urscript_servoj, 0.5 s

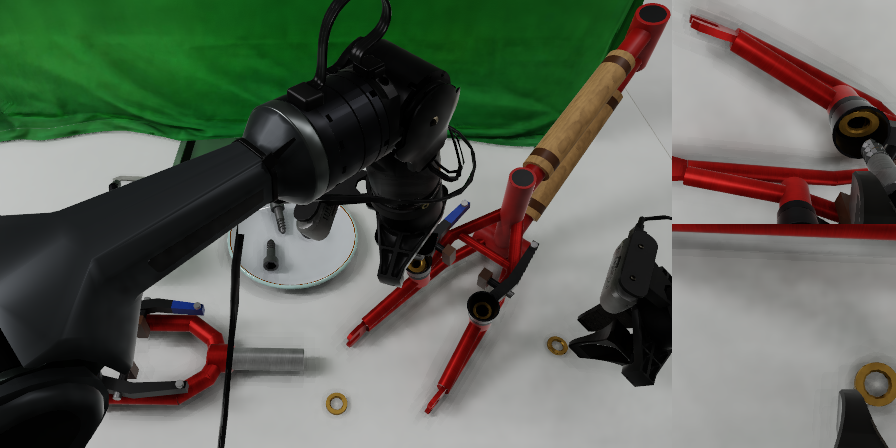R joints -14 94 -43 46 44 -106, 303 -264 54, 27 43 -86, 84 -54 -1, 34. L joints -46 120 -112 2 67 -116, 354 -57 155, 26 -25 -93, 90 -29 33, 21. Camera 33 40 536, 67 -3 -75, 0 -100 3
servoj([-0.2492, 1.6492, -0.7558, 0.7986, 0.7634, -1.8474]) # right
rq_move(168) # right
servoj([-0.8066, 2.0860, -1.9631, 0.0281, 1.1704, -2.0162]) # left
rq_move(203) # left

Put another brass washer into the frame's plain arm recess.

servoj([-0.2562, 1.6657, -0.7588, 0.7755, 0.7531, -1.8374]) # right
servoj([-0.8074, 2.0928, -1.9713, 0.0397, 1.1764, -2.0220]) # left
rq_move(234) # left
